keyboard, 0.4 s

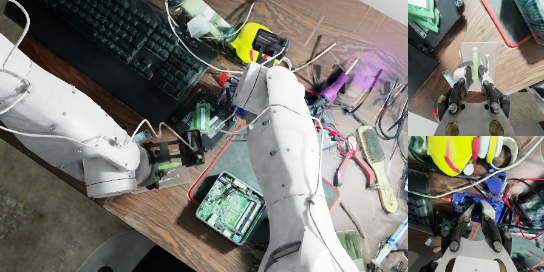R 109 871 312, 1 94 35, 93 12 -35, 6. L -93 880 148, 24 96 14, 19 9 -98, 10. Camera 894, 0 97 24, 100 0 0

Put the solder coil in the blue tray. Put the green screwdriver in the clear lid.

R> d2 f5 w1 z13 L> d1 s1 z13
